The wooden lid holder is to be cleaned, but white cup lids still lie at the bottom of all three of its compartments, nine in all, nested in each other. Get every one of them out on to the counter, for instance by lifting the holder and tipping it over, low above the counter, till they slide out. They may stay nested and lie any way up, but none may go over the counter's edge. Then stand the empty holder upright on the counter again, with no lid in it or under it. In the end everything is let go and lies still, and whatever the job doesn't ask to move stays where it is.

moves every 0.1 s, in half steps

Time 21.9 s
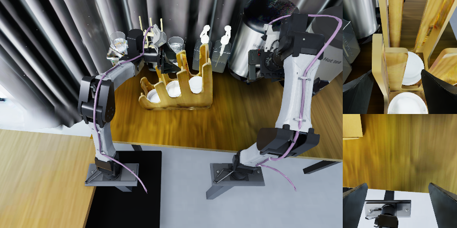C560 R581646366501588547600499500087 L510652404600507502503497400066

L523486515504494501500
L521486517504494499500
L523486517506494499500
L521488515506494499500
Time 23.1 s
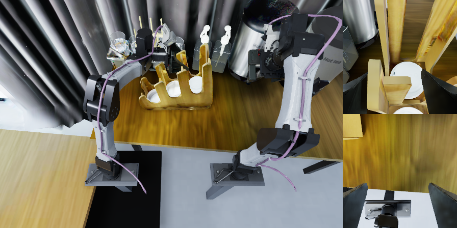C560 R581646366501588547600499500087 L518651405600507502503497400066

L500490512504494499500
L500490512504494499500
L500490510504494499500
L500492508
L499494504
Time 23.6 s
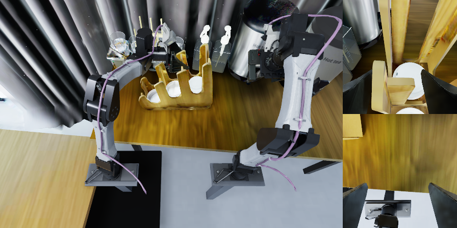C560 R581646366501588547600499500087 L518651406600507505505498400066

L500494502
L500496500
hold
hold
hold
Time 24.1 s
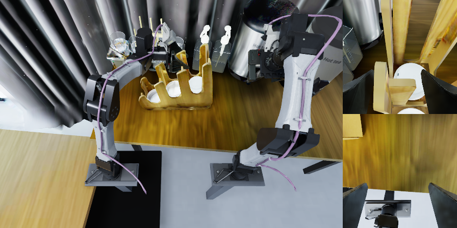C560 R581646366501588547600499500087 L518650406600507505505498400066

L498498498500502500460
L500498498500502500460
L500498500500500500460
L498498498500502500464
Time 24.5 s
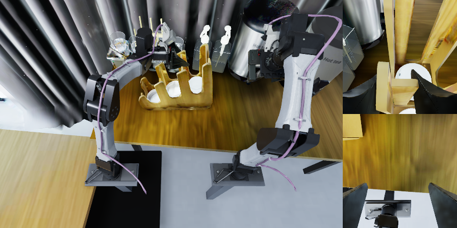C560 R581646366501588547600499500087 L518650407600507506506499400037

L498498498500502500463
L498498498500502500463
L497476495
L493452493
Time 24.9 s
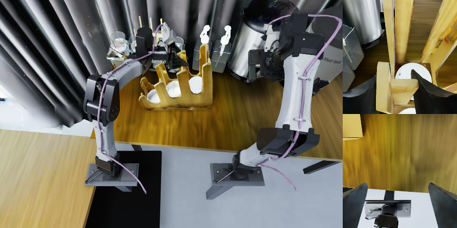C560 R581646366501588547600499500087 L518650407600508506506499400037

L488432487
L486412481
L481400474505488495490
L474386468509474494490
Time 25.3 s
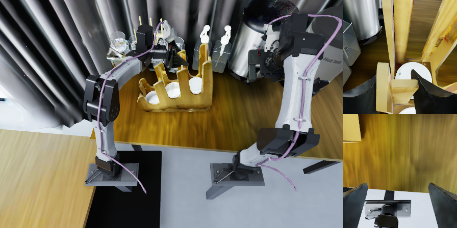C560 R581646366501588547600499500087 L517650407599511508509494401037

L469380463512458492490
L467376454512450492490
L467380454512448490490
L472388457512446490490
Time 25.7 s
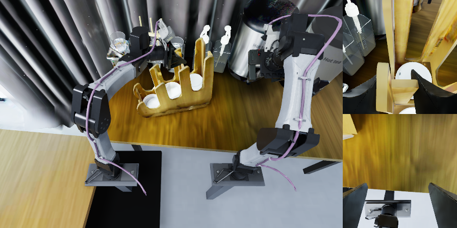C560 R581646366501588547600499500087 L512644404594514531532496405037

L469402461512444490490
L464410468512442490490
L459412471513440488490
L454410476515438487490
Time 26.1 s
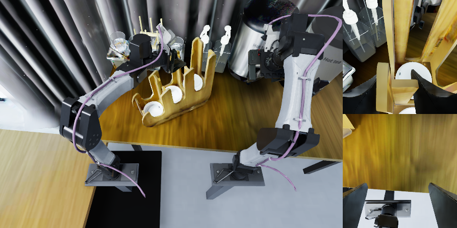C560 R581646366501588547600499500087 L509642399582518554555498416037

L450408477515436485490
L446406477517436485490
L443406480518436483490
L439406481520436482490
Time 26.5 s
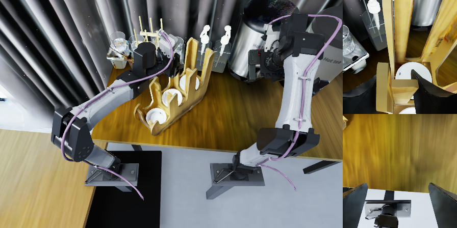C560 R581646366501588547600499500087 L504642396564521574575503434037

L434408484520434482490
L429410486520432482490
L429410489521436480490
L428410491521440478490
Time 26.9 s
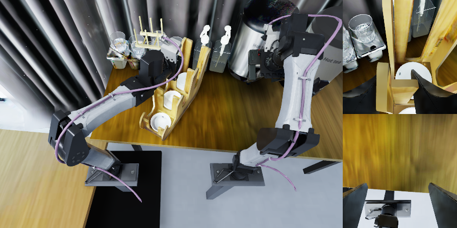C560 R581646366501588547600499500087 L500642393542521588589508455037

L430412492521446478490
L435410491521452478490
L439412489521456476490
L441414490521458476490
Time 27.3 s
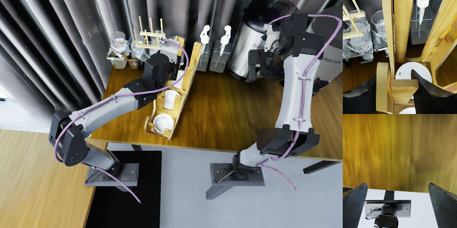C560 R581646366501588547600499500087 L494641393524519595596511474037

L445416489521462478490
L455418489519472477490
L463418490519480477490
L471420490519486475490
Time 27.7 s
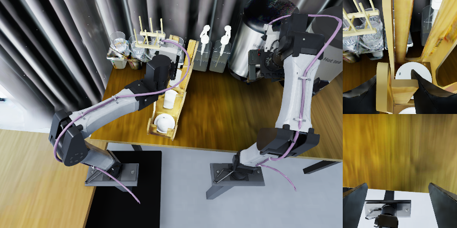C560 R581646366501588547600499500087 L491641393514518597598512484037

L476420489519490475490
L478422489519490477490
L480430488517494479490
L482442488511496484490
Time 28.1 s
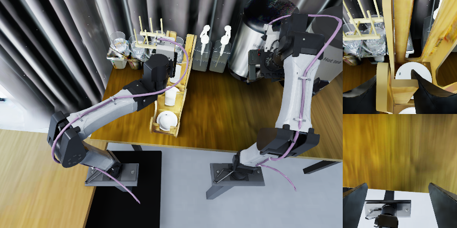C560 R581646366501588547600499500087 L489635392512511599599506488037

L487460491508498489490
L496478497503500495490
L504492503
L505496503
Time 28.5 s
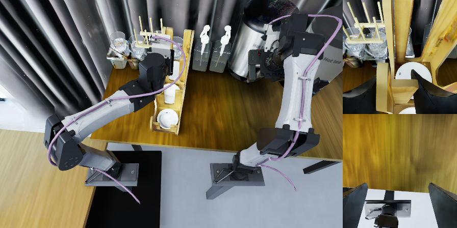C560 R581646366501588547600499500087 L487632391510508599599504489037

L505496503
L505496503
L505496503
L505494503
L504494503
L504496503
L506500501
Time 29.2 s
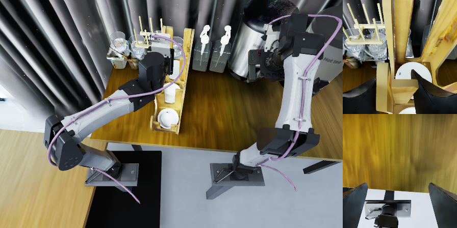C560 R581646366501588547600499500087 L487630391511508599599503489037

L504504501
L504504503
L502504502
L502504502
L502504500
L502504500
L502504500
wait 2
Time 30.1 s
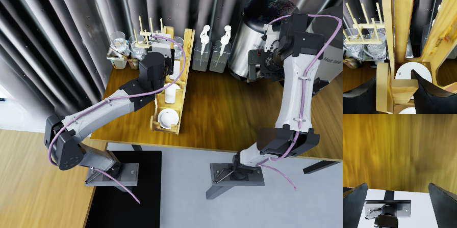C560 R581646366501588547600499500087 L488631391511508599599503488037

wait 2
L503500505503496517490
L507502507506494532490
L509510516506492548490
L504520521507488557490
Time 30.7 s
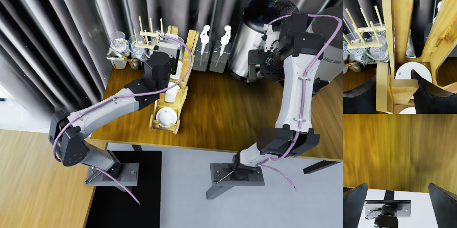C560 R581646366501588547600499500087 L491631393510507599598514489037

L498530530506484562490
L494538531505482566490
L492538529504482568490
L491538525502480570490
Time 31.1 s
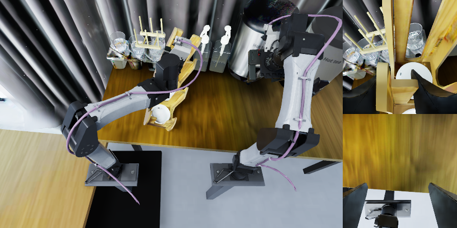C560 R581646366501588547600499500087 L494636398502506600593537496037

L491530516501480574490
L490526510501480576490
L490526508498480579490
L488532510496478581490
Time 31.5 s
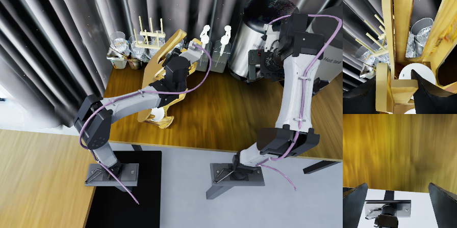C560 R581646366501588547600499500087 L497639401494502600582557504037

L487544514493478584490
L487554514490478588490
L487566514487478593490
L489572512484478597490
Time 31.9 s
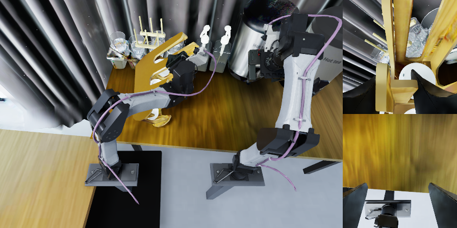C560 R581646366501588547600499500087 L498644405484497599567573513037

L490580508479480600490
L491584504477480601490
L493592503475482603490
L495598503472484607490
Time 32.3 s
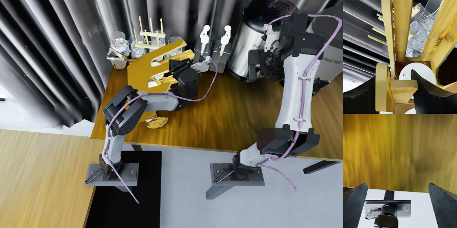C560 R581646366501588547600499500087 L499654407474493596548586519037

L498606508467486610490
L498614512465488611490
L496590507468492598490
L496588507466494597490
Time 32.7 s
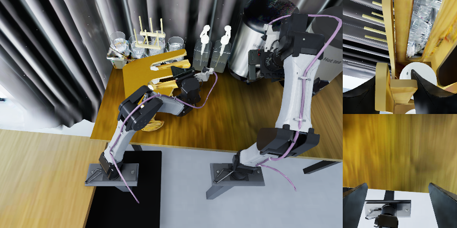C560 R581646366501588547600499500087 L501667409470491595525595517037

L496584511466496597490
L497578516465496599490
L492576517463498601490
L489554514462498596490
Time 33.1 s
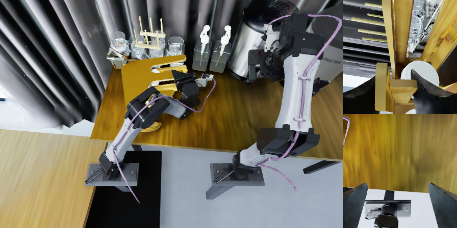C560 R581646366501588547600499500087 L502675411469490594509599514037

L489536514463500592490
L492524511466502585490
L494524509467504583490
L494526507467504581490
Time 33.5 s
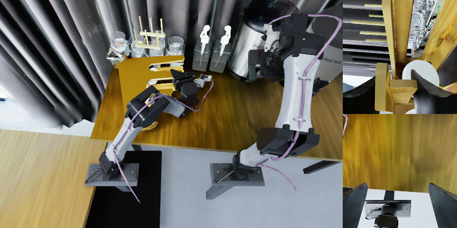C560 R581646366501588547600499500087 L500675413467490594499599511037

L495526505465504579490
L495526505465506579490
L493526505465506579490
L491522502465506579490
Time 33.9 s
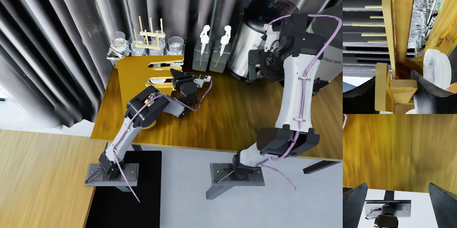C560 R581646366501588547600499500087 L500675414467490594494599508037

L489522502465506579490
L488522500464506578490
L486520497464506578490
L482518496464506578490
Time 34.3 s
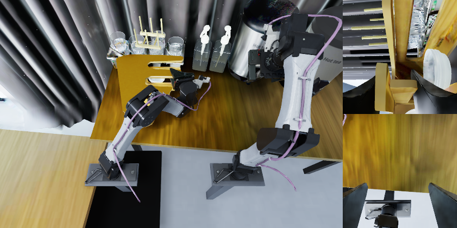C560 R581646366501588547600499500087 L499676415468491594487599505037

L481512494464504576490
L479506494464504576490
L477500491466504575490
L475496491467506573490
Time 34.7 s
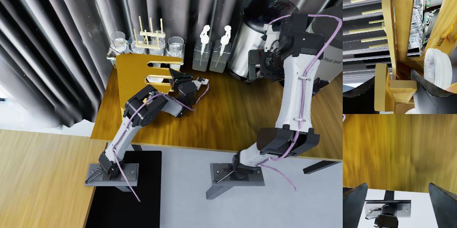C560 R581646366501588547600499500087 L498677415469493595481598501037

L473498490465504572490
L471500490464504574490
L472500488465504572490
L472502488465504572490
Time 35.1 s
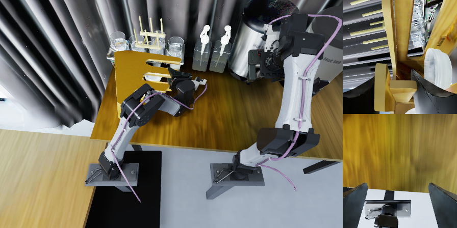C560 R581646366501588547600499500087 L497676416470496595475597497037

L470502486465504572490
L468502485465504572490
L466504485465502572490
L464502485463502572490
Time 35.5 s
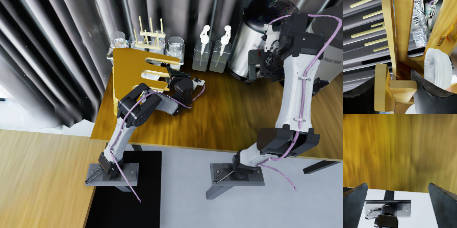C560 R581646366501588547600499500087 L495675416472498596470595493037

L462502484463500572490
L459496481463500570490
L455492481464498568490
L446488477462496568490
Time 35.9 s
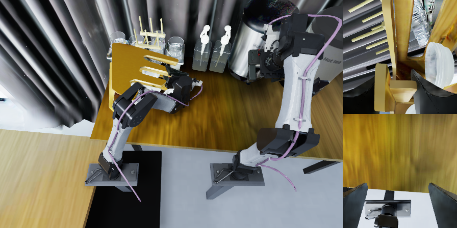C560 R581646366501588547600499500087 L493673417473503596463592487037

L438484475460492565490
L434482472460490563490
L430480471461488559490
L430484471464488556490
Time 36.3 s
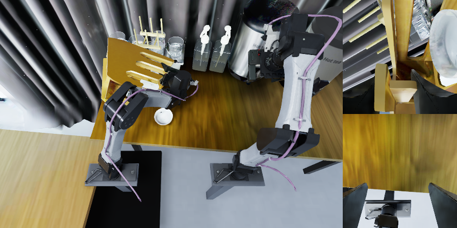C560 R581646366501588547600499500087 L488670416471512595456586475037

L432484472466488554490
L444488474473490552490
L456490475478492549490
L462494476478492549490
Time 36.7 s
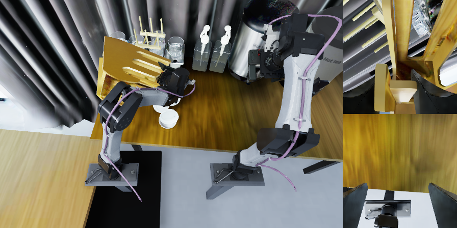C560 R581646366501588547600499500087 L485670416469516594455584471037

L462496474477492550490
L462492476480492549490
L462488476482492549490
L464490476484492550490
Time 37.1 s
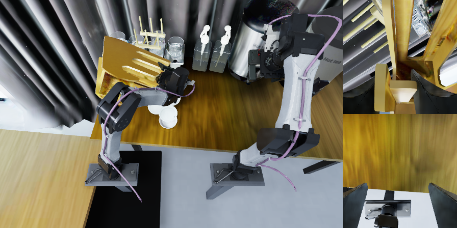C560 R581646366501588547600499500087 L484669415469517594454583469037

L468498479484492548490
L474506487483494545490
L485506493484496538490
L496502497488502528490
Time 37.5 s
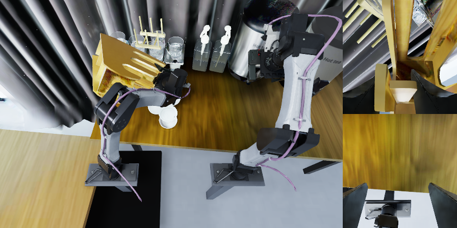C560 R581646366501588547600499500087 L481669413463517591446576464037

L502498500492504521490
L504500501494504517490
L506498501496502511490
L504498501496502507490
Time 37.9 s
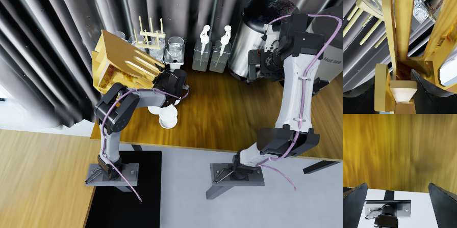C560 R581646366501588547600499500087 L481670413463517591440571462037

L504500501
L504498501
L504500501
L504500501
L504500501
L490496500513500488490
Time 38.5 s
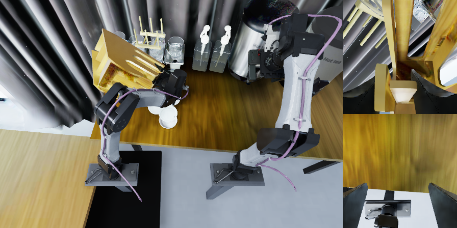C560 R581646366501588547600499500087 L481669413463516592440571463037

L478492499525498479490
L464496497530500473490
L454502497528500473490
L453506501526504473490
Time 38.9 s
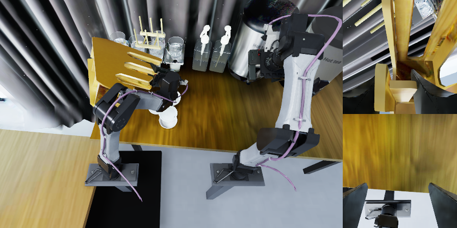C560 R581646366501588547600499500087 L474666412462504592455586478037

L460508506524508472490
L465514509523514468490
L471520512520520463490
L474522515519526457490
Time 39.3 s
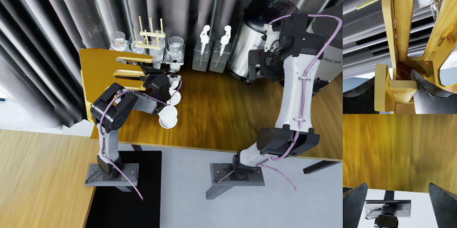C560 R581646366501588547600499500087 L463666410456497590470595488037

L480520518518532451490
L486502520519536447490
L490488520520538445490
L492464519518538442490
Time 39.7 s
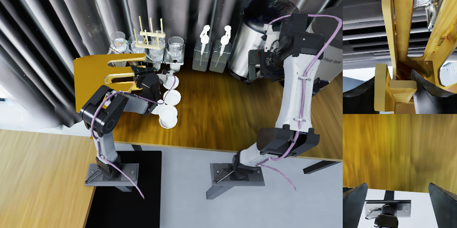C560 R581646366501588547600499500087 L453664409459499591492600498037

L494450517518538442490
L496436518518540440490
L496430518519540439490
L500430520519540437490
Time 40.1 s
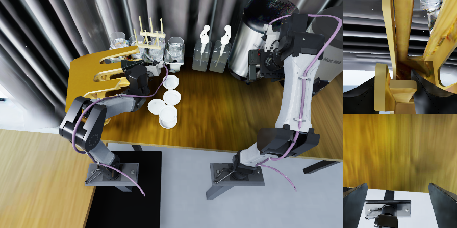C560 R581646366501588547600499500087 L444654407465504594516599502037

L505424524520538435490
L509418524522538431490
L513402527527538428490
L516390522531538427490
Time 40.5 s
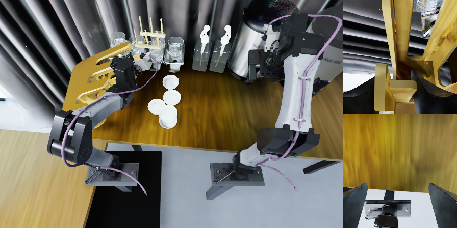C560 R581646366501588547600499500087 L436649406472511595540592501037

L517386516531536427490
L517390508529536426490
L518394504530534424490
L518398502530534422490
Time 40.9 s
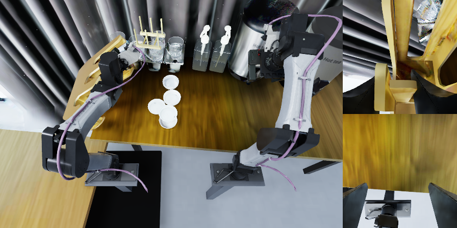C560 R581646366501588547600499500087 L429642404479514597562579502037

L520398500530534422490
L524400501531534421490
L526402501531534419490
L530408502531534419490
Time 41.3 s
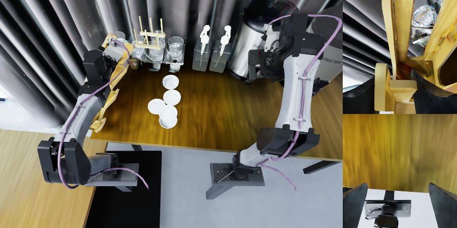C560 R581646366501588547600499500087 L422640401485515598580560503037

L532412503529534416490
L535420501527532416490
L538428502527534416490
L540436502526532415490
